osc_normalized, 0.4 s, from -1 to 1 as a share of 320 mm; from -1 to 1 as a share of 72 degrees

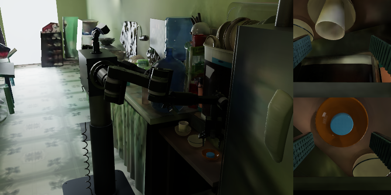R 551 -486 83, 12 18 -98, -83 56 0, 82. L 526 -111 140, 56 -37 -74, 47 88 -8, 84. Camera -332 -1656 908, 35 87 -34, 93 -37 0

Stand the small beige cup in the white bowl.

done
